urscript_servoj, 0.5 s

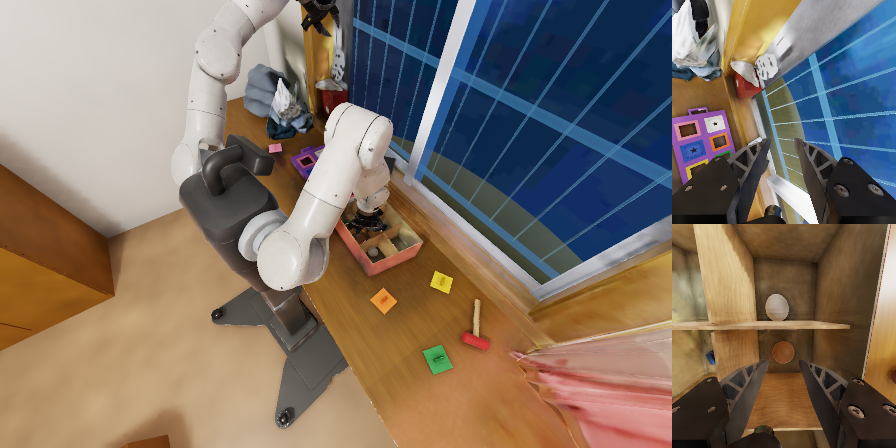R joints 42 -96 -82 -108 -67 -12 -21, 359 -125 83, 0 0 -100, -96 28 0, 43. L joints -51 -72 56 -28 136 26 72, 628 303 601, 69 0 -72, 66 -42 63, 32. Camera -110 -435 913, 41 40 -82, 70 -71 0
servoj([0.7390, -1.6794, -1.4277, -1.8857, -1.1611, -0.2076, -0.3633]) # right
rq_move(122) # right
servoj([-0.8851, -1.2504, 0.9790, -0.4912, 2.3785, 0.4472, 1.2499]) # left
rq_move(157) # left

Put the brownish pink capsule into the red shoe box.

servoj([0.8343, -1.6715, -1.4171, -1.9204, -1.1679, -0.2283, -0.4216]) # right
rq_move(125) # right
rq_move(158) # left
